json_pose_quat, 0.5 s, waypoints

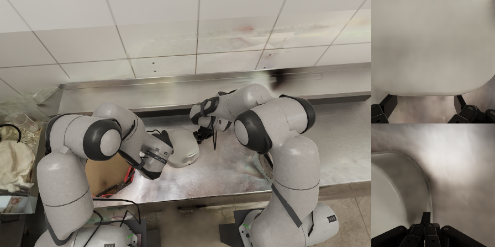R 451 -100 44, -26 32 -91, 18 -91 -37, 0. L 401 109 26, 7 -21 -98, -97 -26 -1, 85. Camera 28 1 1213, 42 -3 -91, -8 -100 -1
{"right": {"position": [0.451, -0.100, 0.044], "rotation": [0.177, -0.971, -0.111, 0.114], "gripper": 0.000}, "left": {"position": [0.401, 0.109, 0.026], "rotation": [0.062, 0.788, -0.606, 0.091], "gripper": 0.085}}

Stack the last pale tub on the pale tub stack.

{"right": {"position": [0.442, -0.073, 0.059], "rotation": [0.175, -0.973, -0.104, 0.106]}, "left": {"position": [0.407, 0.082, 0.044], "rotation": [0.060, 0.784, -0.611, 0.092]}}
